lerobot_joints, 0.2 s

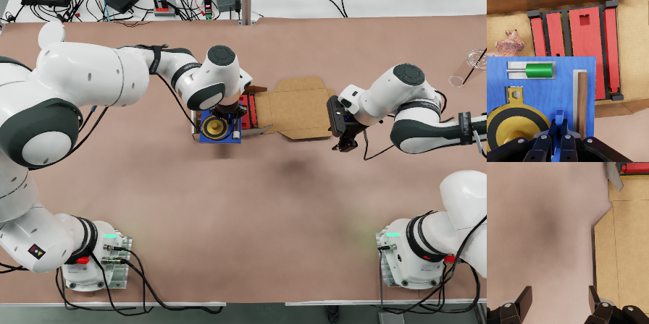R joints -78 46 99 -157 -55 139 -26, 320 -284 138, -2 25 -97, 100 7 0, 70. L joints -39 24 -11 -114 10 139 -54, 412 73 110, 1 -1 -100, -2 -100 1, 9. Camera -91 14 1037, 34 1 -94, 0 -100 -1
{"right_j1.pos": -78.3, "right_j2.pos": 46.1, "right_j3.pos": 98.9, "right_j4.pos": -156.7, "right_j5.pos": -54.6, "right_j6.pos": 139.4, "right_j7.pos": -26.4, "right_grip.pos": 78, "left_j1.pos": -38.9, "left_j2.pos": 24.1, "left_j3.pos": -10.7, "left_j4.pos": -114.0, "left_j5.pos": 9.8, "left_j6.pos": 139.4, "left_j7.pos": -54.2, "left_grip.pos": 10}

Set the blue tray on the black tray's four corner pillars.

{"right_j1.pos": -78.3, "right_j2.pos": 46.1, "right_j3.pos": 98.9, "right_j4.pos": -156.7, "right_j5.pos": -54.6, "right_j6.pos": 139.4, "right_j7.pos": -26.4, "right_grip.pos": 78, "left_j1.pos": -39.7, "left_j2.pos": 31.5, "left_j3.pos": -9.9, "left_j4.pos": -100.8, "left_j5.pos": 9.8, "left_j6.pos": 132.5, "left_j7.pos": -55.5, "left_grip.pos": 0}
